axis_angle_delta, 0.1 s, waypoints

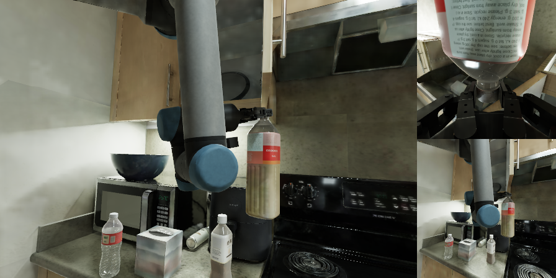R 573 -417 539, 73 -65 20, 67 75 0, 30. Camera -27 -488 412, 93 37 8, 36 -93 3

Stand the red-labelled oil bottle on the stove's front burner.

position: -3.0 -9.7 -3.2; rotation: -0.32 0.22 0.92 0.8; gripper: 0.1
